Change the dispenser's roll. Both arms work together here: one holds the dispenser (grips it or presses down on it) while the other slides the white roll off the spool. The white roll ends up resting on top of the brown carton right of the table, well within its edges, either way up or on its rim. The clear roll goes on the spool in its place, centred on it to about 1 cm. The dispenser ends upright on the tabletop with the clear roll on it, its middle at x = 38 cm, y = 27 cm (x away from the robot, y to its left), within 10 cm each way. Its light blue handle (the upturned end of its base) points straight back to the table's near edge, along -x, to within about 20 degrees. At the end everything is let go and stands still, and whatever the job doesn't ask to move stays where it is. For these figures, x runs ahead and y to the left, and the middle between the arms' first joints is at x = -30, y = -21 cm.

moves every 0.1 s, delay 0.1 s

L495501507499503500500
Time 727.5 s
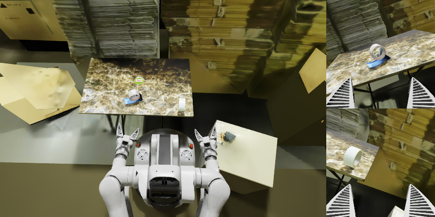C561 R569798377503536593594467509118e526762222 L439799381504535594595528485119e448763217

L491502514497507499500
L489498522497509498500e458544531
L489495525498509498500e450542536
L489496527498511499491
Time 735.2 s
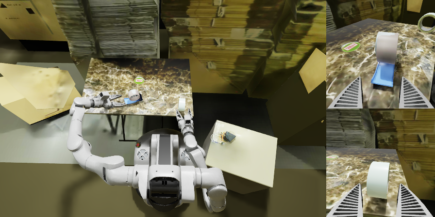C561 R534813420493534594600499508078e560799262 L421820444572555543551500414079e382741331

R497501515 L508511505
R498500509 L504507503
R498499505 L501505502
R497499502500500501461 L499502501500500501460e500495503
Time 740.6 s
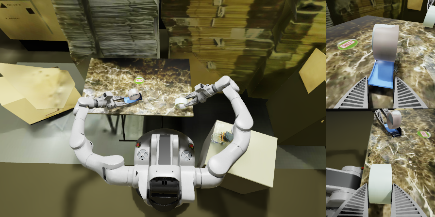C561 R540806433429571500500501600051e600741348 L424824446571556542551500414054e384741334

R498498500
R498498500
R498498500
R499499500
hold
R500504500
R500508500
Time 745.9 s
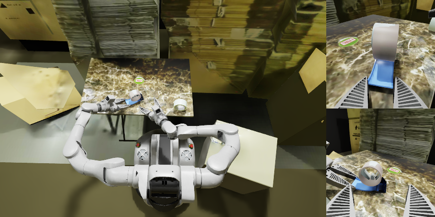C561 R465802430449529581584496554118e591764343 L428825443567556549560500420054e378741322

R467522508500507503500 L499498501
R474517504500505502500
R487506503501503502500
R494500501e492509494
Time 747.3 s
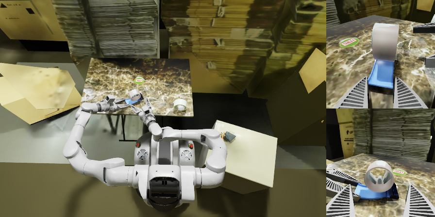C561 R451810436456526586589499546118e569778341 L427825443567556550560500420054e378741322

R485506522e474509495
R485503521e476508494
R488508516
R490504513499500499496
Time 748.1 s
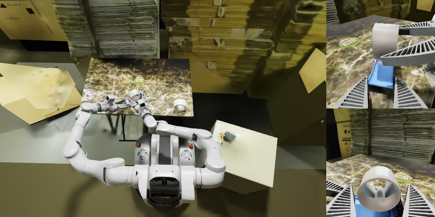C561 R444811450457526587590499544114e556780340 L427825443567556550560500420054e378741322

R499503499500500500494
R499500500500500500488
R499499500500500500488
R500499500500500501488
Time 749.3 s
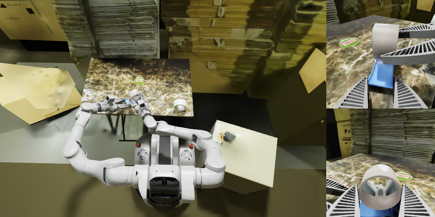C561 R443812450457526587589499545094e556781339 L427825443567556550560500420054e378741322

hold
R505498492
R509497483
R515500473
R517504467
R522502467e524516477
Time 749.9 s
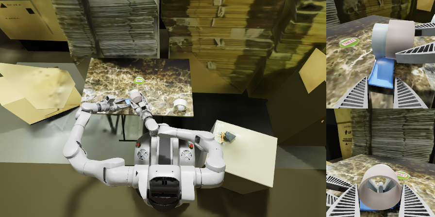C561 R447810442457525587590499545094e562782337 L427825443567556550560500420054e378741322

R525500468500501499500e523518472
R537500466498505499500
R544494466498507500500
R545488472499507500500e523517462
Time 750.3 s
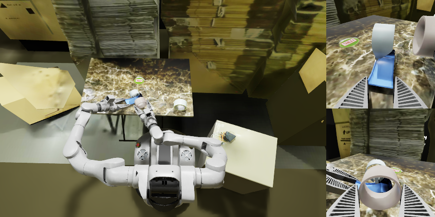C561 R458807429461525588591499541094e571788328 L427825443567556550560500420054e378741322

R543490475499506500500e512525446
R543500470497506499500
R544502467496506499500
R552498470497508499500
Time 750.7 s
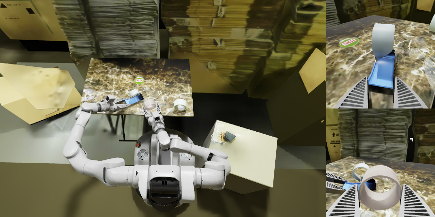C561 R476799421470525592595500531094e577794310 L427825443567556550560500420054e378741322

R560498470497509499500
R564501472497510500500
R565501475497511500500e505501438
R566503478497511499500e506497442
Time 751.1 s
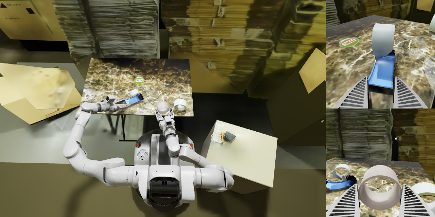C561 R501795412483525595598500517094e581798288 L427825443567556550560500420054e378741322

R564507478496511500500
R564510480497511499500
R565512480498510500500e516481446
R565517480499511500500e509478439
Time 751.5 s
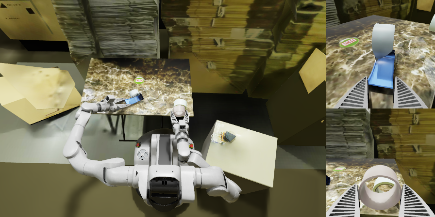C561 R529794405499527596600499501094e586794268 L427825443567556550560500420054e378741322

R564523476498512500500
R563526476498512501500
R563526477498512500500e493475448
R562529477498511500500e481478448
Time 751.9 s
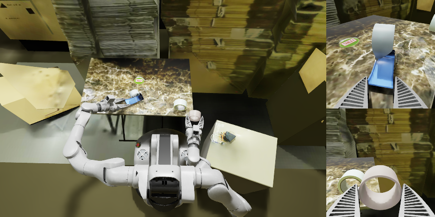C561 R556800398516526595599500484094e589785249 L427825443567556550560500420054e378741322

R564533475498512501500
R563532475499513501500
R563530476499513500500e476486470
R562529475499513500500e470490473
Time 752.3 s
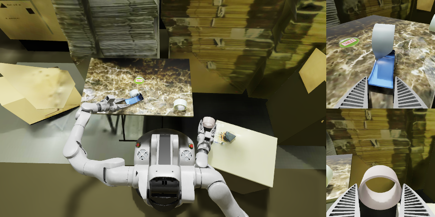C561 R581810390531527591595500468094e583777233 L427825443567556550560500420054e378741322

R563532471500514502500
R560532470502512504500
R558532469503511505500
R556535466504512507500e478496489
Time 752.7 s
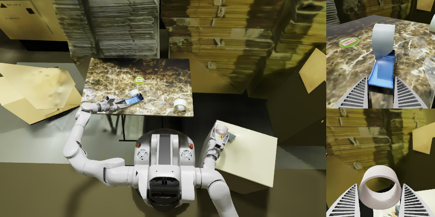C561 R605821379545526585588504452094e574774226 L427825443567556550560500420054e378741322

R554536464505512508500e476499493
R551536462505512508500
R549535462505512507500
R539536469504510506500
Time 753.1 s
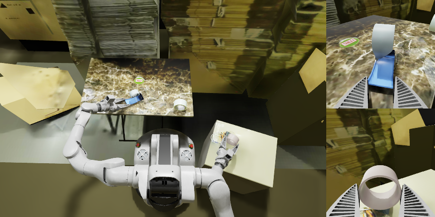C561 R625835366555526579578516440094e567774224 L427825443567556550560500420054e378741322

R530535477504508505500
R518535488502504503500
R510537494
R503530499
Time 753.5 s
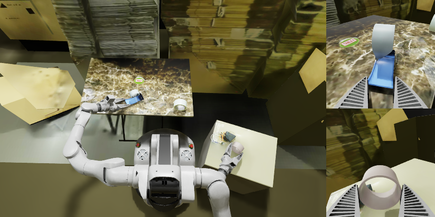C561 R635849357560526575572522434094e563778227 L427825443567556550560500420054e378741322

R501523501
R500511501
R500504501
hold
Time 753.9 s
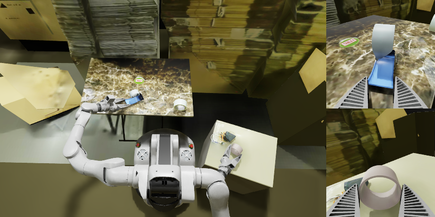C561 R635857357561526575572522434094e561782231 L427825443567556550560500420054e378741322

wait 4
R499502500
R499504500
R500505500
R500505500
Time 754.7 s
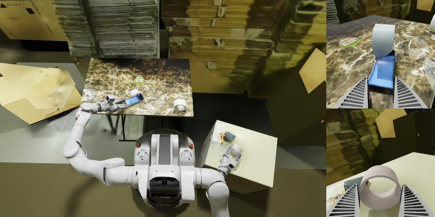C561 R635858357561526575572523434093e561783232 L427825443567556550560500420054e378741322

R500505500
R500506500
R500506500
R500506500
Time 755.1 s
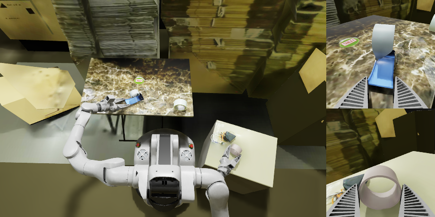C561 R635860357561526575572523434093e560784233 L427825443567556550560500420054e378741322

R500500500
R500500500
hold
R500502499
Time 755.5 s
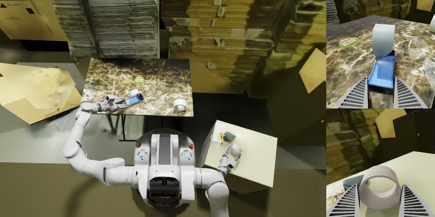C561 R635860358561525575572523434093e560784234 L427825443567556550560500420054e378741322

R500502499
R500502498500500500527
R500502498500500500527
R500501499500500500518
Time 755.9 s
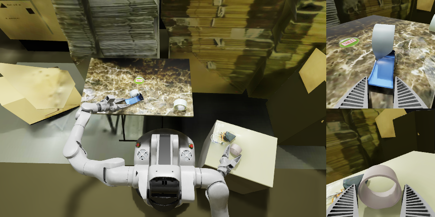C561 R635861357561526575572523434108e560784234 L427825443567556550560500420054e378741322

R499499499
R493494492
R488489484
R480481474
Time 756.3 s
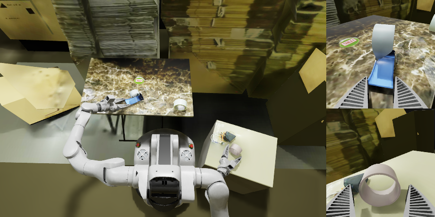C561 R634860356561526575572524434118e559783232 L427825443567556550560500420054e378741322

R474476466
R467471484499495498500
R463467505498490496500
R459465529498486495500
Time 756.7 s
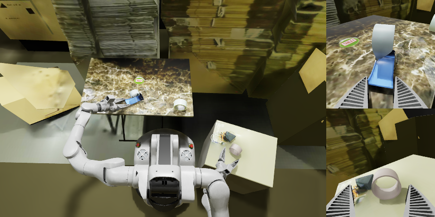C561 R622849349558525578575522437118e557774223 L427825443567556550560500420054e378741322

R458467541497484495500
R457467546497483494500
R455467547497483493500
R452468545498483493500
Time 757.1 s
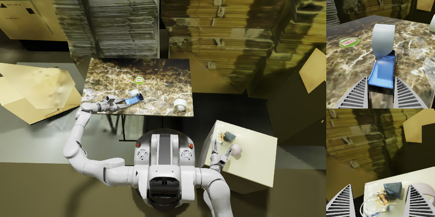C561 R606836365542524588588515454118e564769220 L427825443567556550560500420054e378741322

R449469543498483494500
R446471540499487495500
R442472539499489496500e504518516
R440475536500491497500
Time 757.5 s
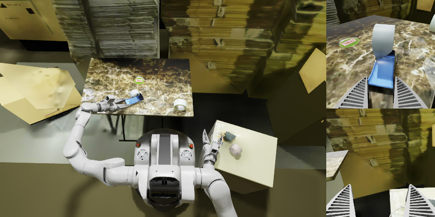C561 R585825381525525593596507473118e572771223 L427825443567556550560500420054e378741322

R440476534500492497500
R439477533500492497500
R439476532501492496500
R439479533501492496500
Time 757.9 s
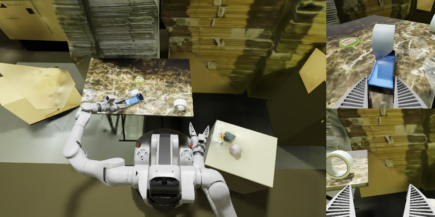C561 R560818393514527595599503484118e570781232 L427825443567556550560500420054e378741322

R440480534501492496500
R448486534501495497500
R457493532
R470500526
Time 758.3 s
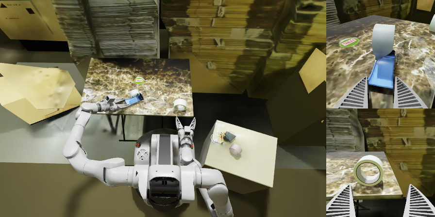C561 R536814405506527596600500494118e565791245 L427825443567556550560500420054e378741322

R480501521
R491501512
R498499506
R501499502
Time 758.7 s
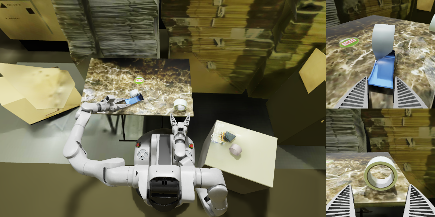C561 R529815411506526596600500494118e559796253 L427825443567556550560500420054e378741322

hold
hold
hold
hold
hold
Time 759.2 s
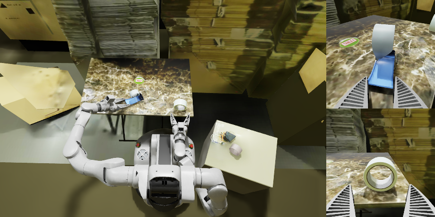C561 R529814412507526596600499493118e559796254 L427825443567556550560500420054e378741322

hold
R501502511500501500500
R502504521
R502503527501502501500
R502503529
R501500529
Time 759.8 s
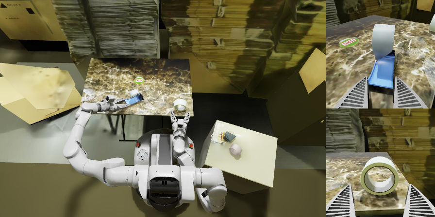C561 R530817419509526596600499491118e556798260 L427825443567556550560500420054e378741322

R502497528
R501498521
R501499516
R500500510
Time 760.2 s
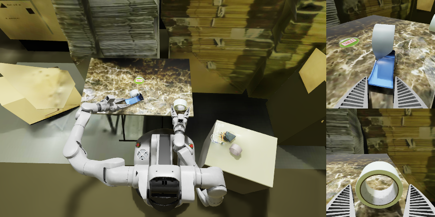C561 R530816428509525596600499491118e554800268 L427825443567556550560500420054e378741322

R500499505
R500500502500500500492
R500501501500500500492
R500500500500500500484
